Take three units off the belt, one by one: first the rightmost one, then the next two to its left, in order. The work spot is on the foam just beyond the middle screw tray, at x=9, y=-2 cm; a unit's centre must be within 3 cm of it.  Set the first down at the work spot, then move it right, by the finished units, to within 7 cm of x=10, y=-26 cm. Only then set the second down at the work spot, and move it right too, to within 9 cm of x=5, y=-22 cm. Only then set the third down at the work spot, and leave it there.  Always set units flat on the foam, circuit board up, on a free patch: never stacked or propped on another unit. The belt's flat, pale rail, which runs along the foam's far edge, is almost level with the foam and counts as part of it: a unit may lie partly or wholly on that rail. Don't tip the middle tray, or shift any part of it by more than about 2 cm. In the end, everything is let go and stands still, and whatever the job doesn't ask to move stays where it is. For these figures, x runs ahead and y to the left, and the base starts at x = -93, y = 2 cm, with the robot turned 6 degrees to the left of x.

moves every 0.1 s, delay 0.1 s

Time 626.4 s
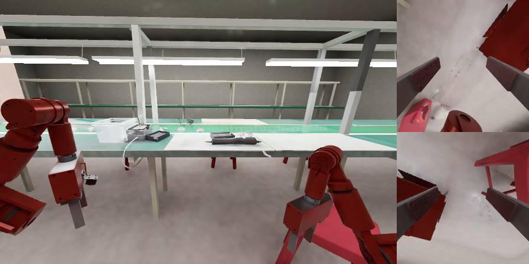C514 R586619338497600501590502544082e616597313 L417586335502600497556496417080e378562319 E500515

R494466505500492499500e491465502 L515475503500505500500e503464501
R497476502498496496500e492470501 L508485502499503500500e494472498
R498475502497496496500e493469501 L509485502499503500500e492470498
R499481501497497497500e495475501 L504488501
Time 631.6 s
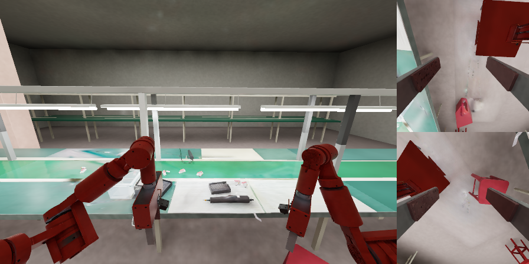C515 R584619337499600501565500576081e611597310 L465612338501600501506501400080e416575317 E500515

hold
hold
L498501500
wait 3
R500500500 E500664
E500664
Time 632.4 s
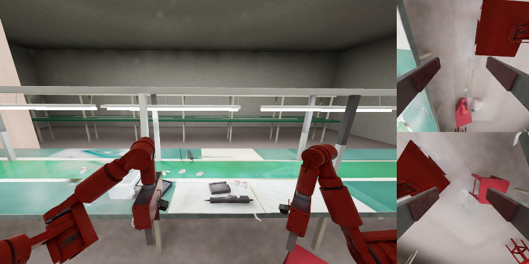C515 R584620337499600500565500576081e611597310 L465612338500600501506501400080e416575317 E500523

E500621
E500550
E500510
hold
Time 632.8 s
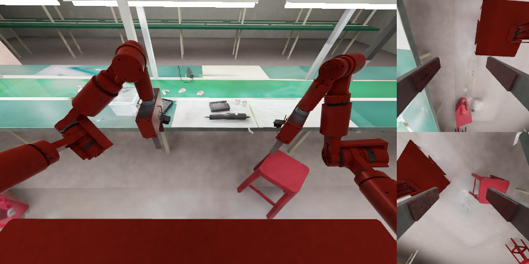C548 R587612333499600500565500576081e614590307 L468605334500600501507501400080e419568313 E500548

hold
B505499500
B510499499
B515498499
B517497499
B518497499
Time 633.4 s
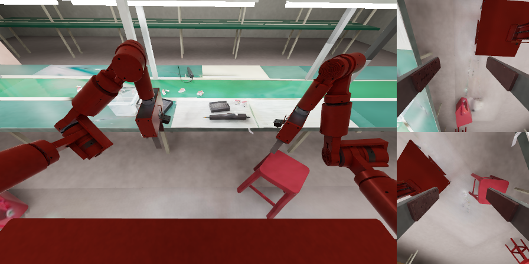C548 R583610334499600500566500575081e610588306 L463603336500600501506501400080e414566315 E500548

B518497499
B518497498
B518497498
B518496498
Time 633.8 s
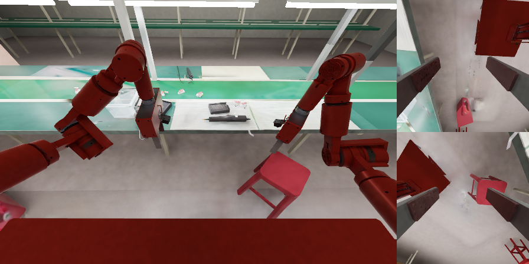C548 R580612338499600500566500575081e608589311 L461604340500600501506501400080e412568319 E500548

B518496499
B518496499
B518497499
B518497498
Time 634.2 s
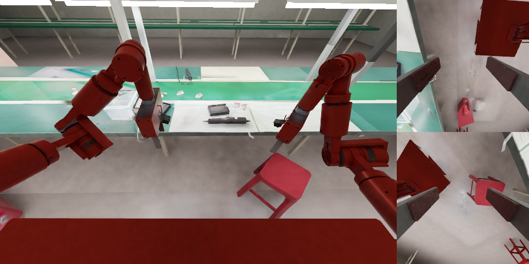C548 R584614335499600500566500575081e611591308 L465607337500600501506501400080e416570317 E500548

B518497498
B518497498
B518497499
B518496499
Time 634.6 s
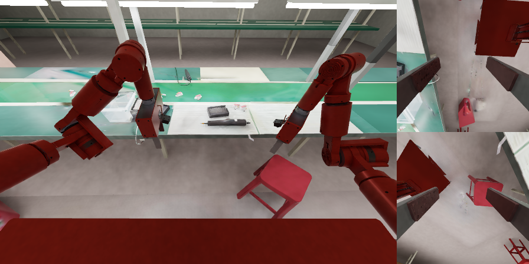C548 R582615336499600500565500576081e609592309 L462607337500600501507501400080e414570316 E500548

B518496498
B518496498
B518497498
B518497499
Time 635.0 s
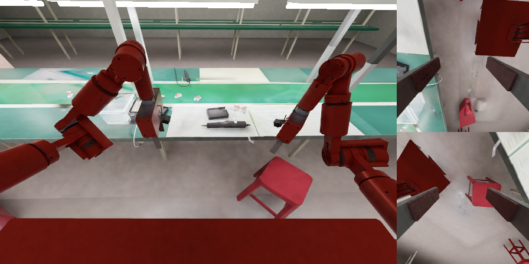C547 R579610338499600500566500575081e606587311 L460602340500600501506501400080e411565319 E500548

B518497499
B518497499
B518497498
B518496498
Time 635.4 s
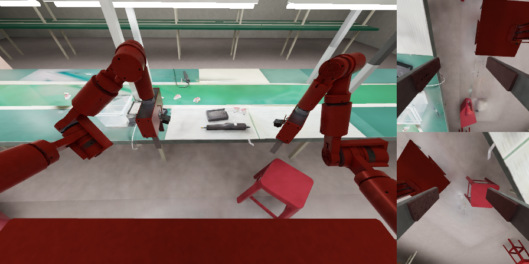C548 R582613336499600500567500574081e609591309 L463606340500600501505501400080e414569320 E500548

B518496498
B518496499
B518497499
B518497499
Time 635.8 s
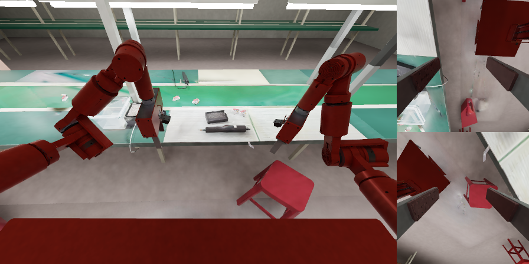C548 R581614336499600500567500574081e608591309 L462606340500600501505501400080e413569320 E500548

B518497499
B518497498
B518496498
B517496498
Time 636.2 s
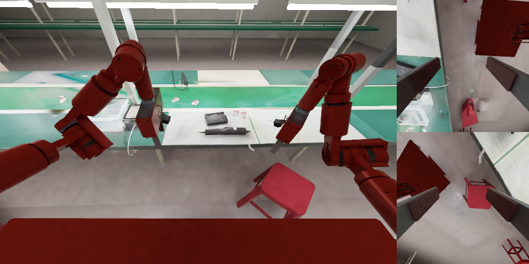C547 R581608342499600500566500575081e608585315 L462600344500600501506501400080e413563323 E500548

B517496498
B518497499
B518497499
B518497499
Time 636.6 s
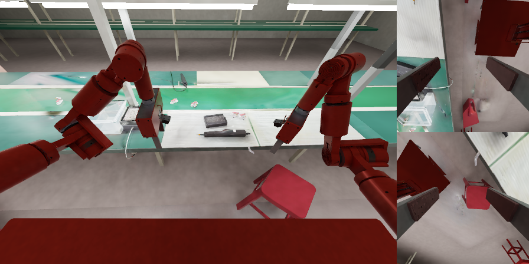C547 R584611334499600500566500575081e611588307 L464603336500600501506501400080e416566316 E500548

B518497498
B518497498
B518497498
B518496498
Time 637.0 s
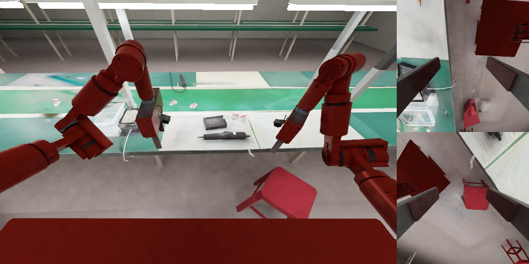C548 R580614334499600500566500576081e608591307 L461606335500600501506501400080e412569314 E500548

B518496499
B518496499
B518497499
B518497498
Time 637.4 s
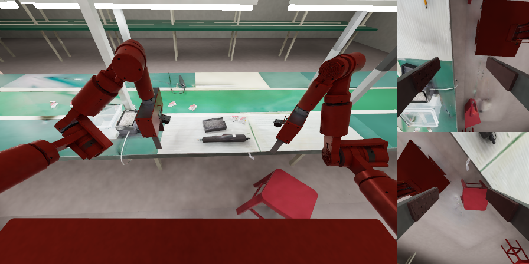C548 R582614336499600500566500575081e610591309 L463607338500600501506501400080e414570317 E500548

B518497498
B518497498
B518496499
B518496499
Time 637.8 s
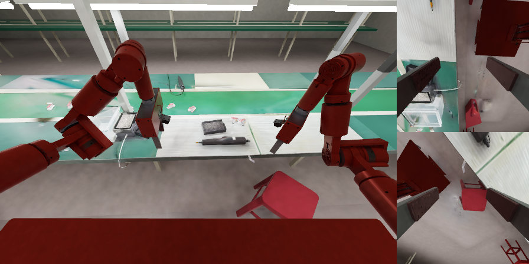C548 R581613337499600500565500576081e609591310 L462606338500600501507501400080e413569317 E500548

B518496499
B518497498
B518497498
B518497498
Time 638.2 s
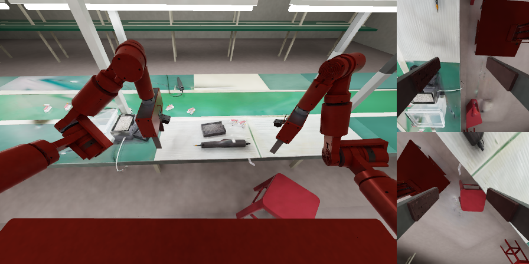C548 R585613337499600500566500575081e612590310 L465605340500600501506501400080e416568319 E500548

B518497499
B518497499
B518497499
B518496499
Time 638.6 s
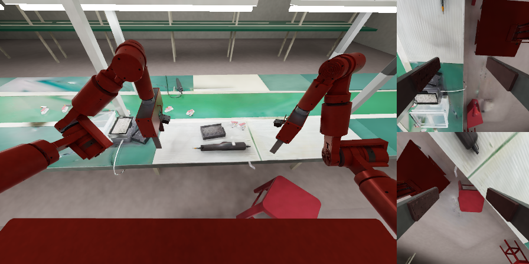C548 R586613336499600500567500574081e613590308 L467605339500600501505501400080e418568319 E500548

B518496498
B518496498
B518497498
B518497499
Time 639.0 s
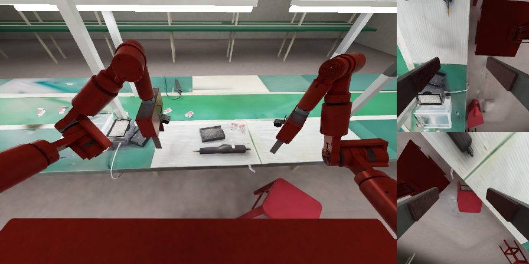C548 R582612335499600500566500576081e609590308 L462605337500600501506501400080e414568316 E500548

B518497499
B518497498
B518496498
B518496498
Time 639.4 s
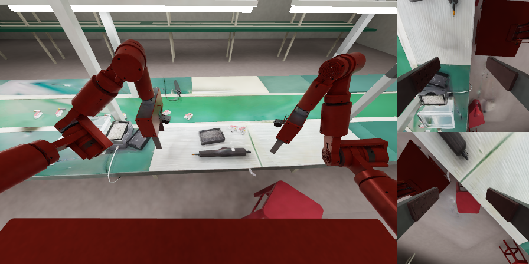C547 R583611336499600500566500575081e610588309 L464603338500600501506501400080e415567317 E500548

B518496499
B518497499
B518497499
B518497498
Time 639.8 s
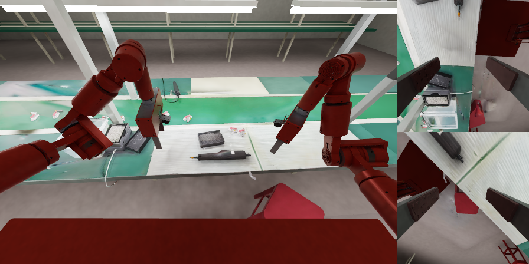C547 R584610335499600500566500575081e611587308 L464603337500600501506501400080e416566317 E500548

B518497498
B518497498
B518497499
B517496499
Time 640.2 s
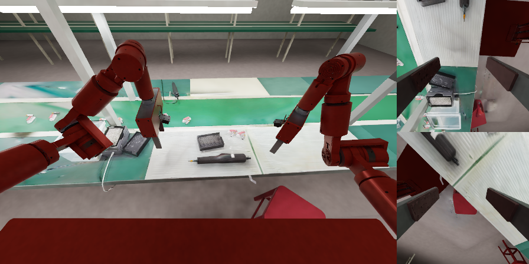C548 R582613335499600500567500575081e609590308 L463605338500600501505501400080e414568318 E500548

B517496499
B518496498
B518497498
B518497498
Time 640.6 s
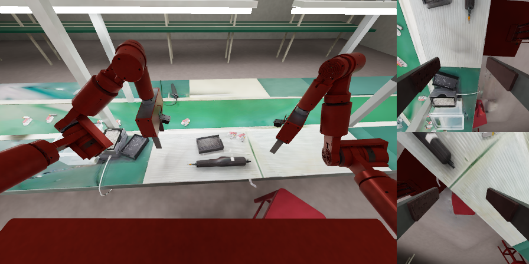C548 R582612336499600500566500575081e609590309 L463605338500600501506501400080e414568318 E500548

B518497499
B518497499
B518497499
B518497498
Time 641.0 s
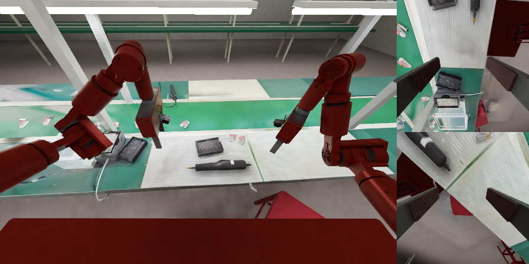C548 R582613336499600500566500575081e609591309 L463606338500600501506501400080e414569318 E500548

B518496498
B518496498
B518496499
B518497499
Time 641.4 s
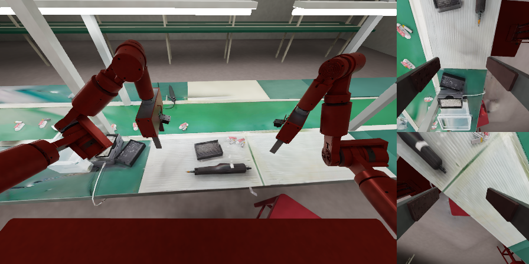C547 R582611336499600500566500575081e608588309 L462603339500600501505501400080e413566319 E500548

B518497499
B518497498
B518497498
B518496498
